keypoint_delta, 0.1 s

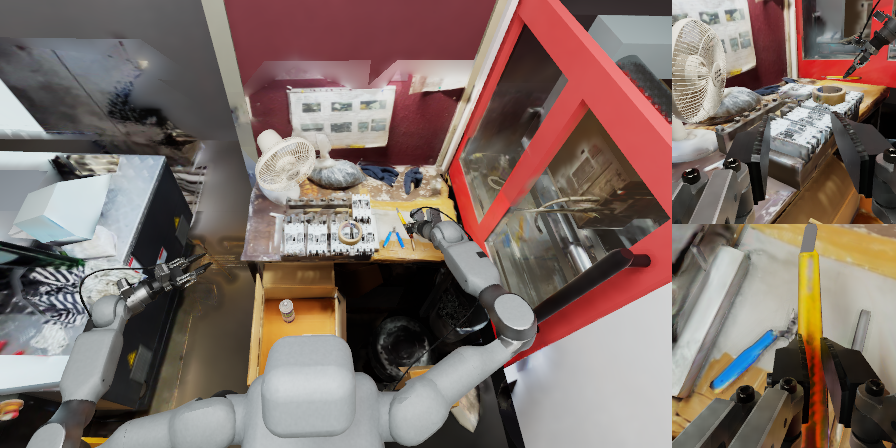R 316 1175 797, -22 76 61, 95 1 32, 14. L -389 1001 535, 79 7 61, 61 0 -79, 37. Camera 1283, 2 83 56, 100 -3 0

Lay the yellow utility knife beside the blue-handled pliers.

R539533497543502515517501499 L500500500503500496497500503
